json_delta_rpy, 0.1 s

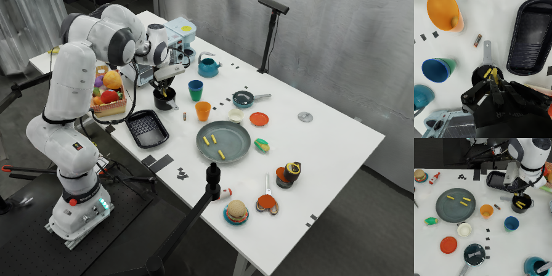R 610 157 117, -1 2 -100, -92 39 1, 11. Camera -273 -717 1110, 56 39 -74, 57 -82 0

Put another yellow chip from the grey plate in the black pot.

{"arm": {"position": {"x": 0.2, "y": 4.2, "z": -5.8}, "rotation": {"roll": 0.0, "pitch": -0.1, "yaw": -0.4}, "grip": 0.00}}
